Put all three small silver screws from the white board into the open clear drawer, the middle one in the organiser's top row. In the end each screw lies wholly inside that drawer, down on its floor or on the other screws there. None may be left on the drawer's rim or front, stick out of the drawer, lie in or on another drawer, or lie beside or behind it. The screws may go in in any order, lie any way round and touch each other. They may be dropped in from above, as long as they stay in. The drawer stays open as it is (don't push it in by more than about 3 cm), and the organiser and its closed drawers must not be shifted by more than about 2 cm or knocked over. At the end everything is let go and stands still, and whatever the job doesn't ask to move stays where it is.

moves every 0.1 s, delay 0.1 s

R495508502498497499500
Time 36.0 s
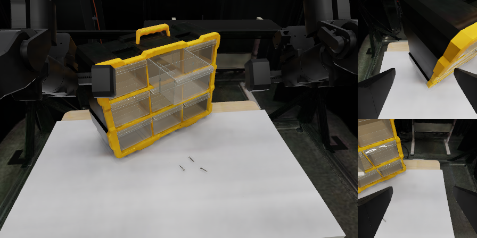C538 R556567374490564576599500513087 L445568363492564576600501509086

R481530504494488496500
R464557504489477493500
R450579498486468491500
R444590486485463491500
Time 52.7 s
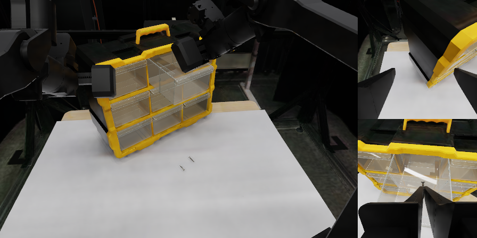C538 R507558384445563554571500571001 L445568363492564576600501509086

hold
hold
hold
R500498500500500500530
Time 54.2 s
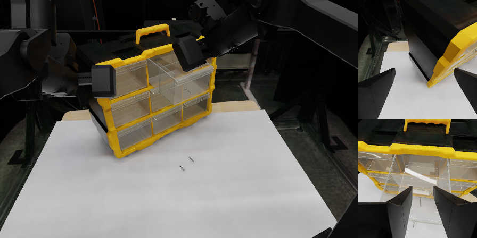C538 R508557382445562556571501570029 L445568363492564576600501509086

R515495468506503505500
R516498466506503506500
R516502467506503506500
R514505470505503505500
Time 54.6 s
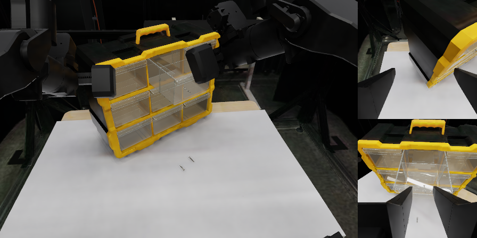C538 R514555369442553563574501567029 L445568363492564576600501509086

R511506477504503504500
R507503486503502503500
R503502495
hold
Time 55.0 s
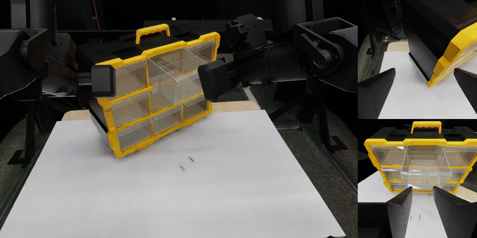C538 R518556362442546567576501565029 L445568363492564576600501509086

hold
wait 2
R495515505496500498500
R482555516488502495500
R469606521480505490500
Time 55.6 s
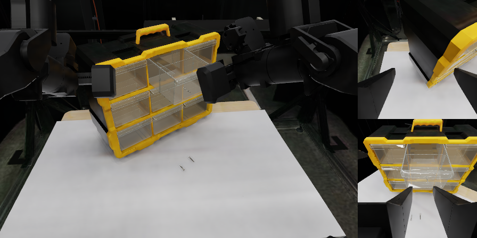C538 R516561363443549565576503565029 L445568363492564576600501509086

R466642510476506485500
R475648490478506482500
R489626476483505482500
R498580477490503487500
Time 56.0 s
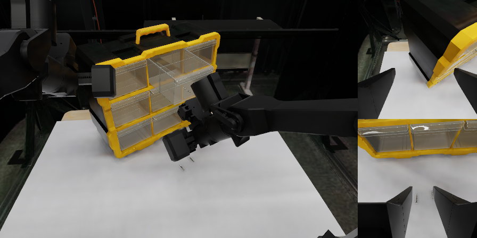C538 R506614362461577550581503558029 L445568363492564576600501509086

R502532490496502495500
R501506499
hold
hold
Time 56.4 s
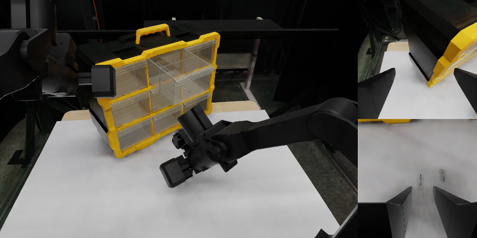C538 R506628358469583546583500556029 L445568363492564576600501509086

hold
R498503502
R497504504
R496504504
R496504504
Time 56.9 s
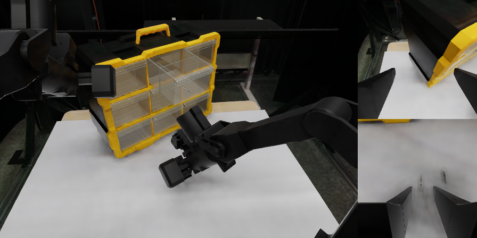C538 R505629359469583546583500556029 L445568363492564576600501509086

R496504504
R497503504
R498502504
R498503503
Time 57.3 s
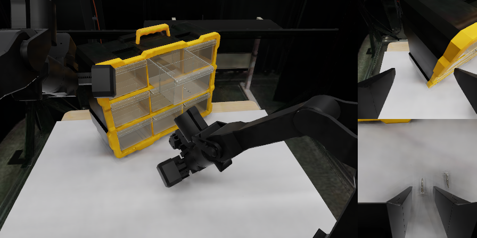C538 R504630360469583546583500556029 L445568363492564576600501509086

R497503503
R498503503
R497502503
R497502503
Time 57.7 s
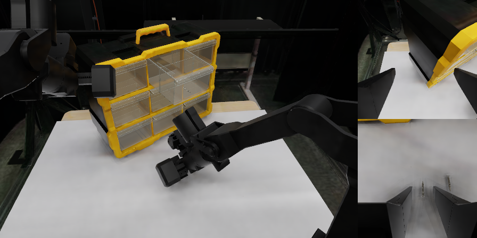C538 R503632361469583546583500556029 L445568363492564576600501509086

R497503503
R498503503
R498501502
R500502501
